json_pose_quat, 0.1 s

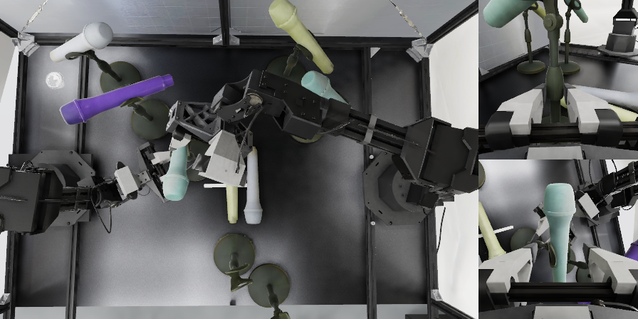R 67 73 305, -35 55 -76, 28 83 48, 64. L 76 102 121, 45 -89 1, -89 -45 0, 24. Camera 4 -14 927, 8 -1 -100, 0 -100 1
{"right": {"position": [0.067, 0.073, 0.305], "rotation": [0.214, -0.085, -0.933, -0.277], "gripper": 0.064}, "left": {"position": [0.076, 0.102, 0.121], "rotation": [0.370, 0.601, -0.369, 0.605], "gripper": 0.024}}

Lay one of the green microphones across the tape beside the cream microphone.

{"right": {"position": [0.055, 0.084, 0.286], "rotation": [0.222, -0.084, -0.931, -0.275], "gripper": 0.065}, "left": {"position": [0.076, 0.102, 0.119], "rotation": [0.367, 0.603, -0.367, 0.605], "gripper": 0.000}}
